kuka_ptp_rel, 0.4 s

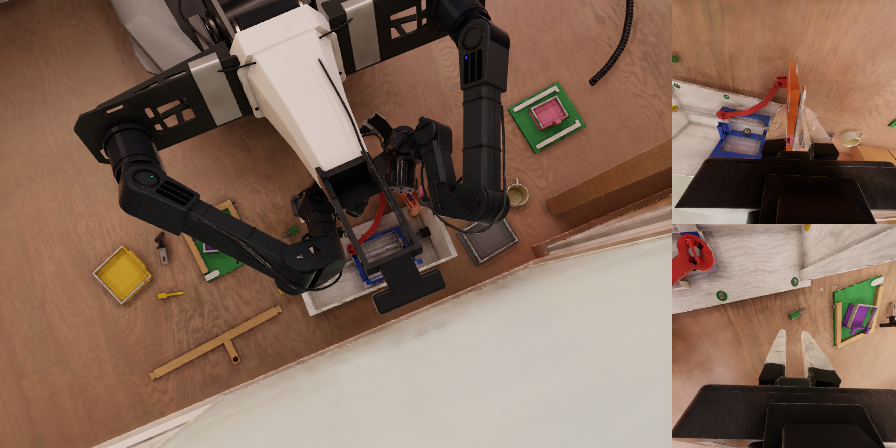R joints 55 138 -59 -29 -68 53, 102 -81 108, 15 -34 -93, -24 -92 30, 18. L joints -46 125 -15 -75 41 141, 78 152 153, 1 0 -100, -17 98 0, 17. Camera 328 -115 1494, -13 6 -99, 42 91 0

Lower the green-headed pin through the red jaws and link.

R: PTP_REL {A1 0.23, A2 2.32, A3 1.66, A4 -1.54, A5 -3.55, A6 17.41}
R: GRIP(23.7)
L: GRIP(3.5)
